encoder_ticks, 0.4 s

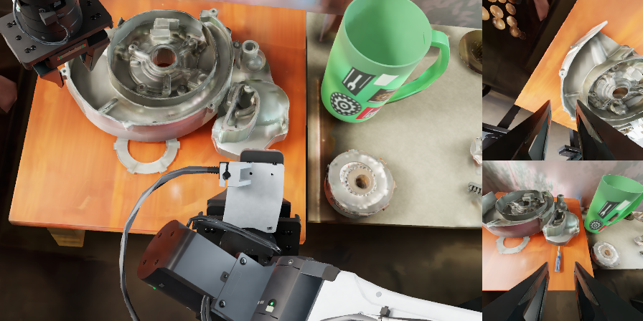R joints 62 68 23 -19 50 50, 217 -78 75, 81 -11 -57, -7 -99 9, 38. L joints -12 116 96 -72 2 -46, 369 126 90, -4 -3 -100, 56 -83 0, 37. Camera -5 3 697, 39 -11 -91, -4 -99 10
2751,2817,2312,1832,2619,2622,38,1914,3369,3145,1225,2073,1526,37

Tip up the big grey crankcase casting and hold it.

2755,2926,2243,2050,2668,2654,37,1910,3379,3162,1202,2088,1509,36
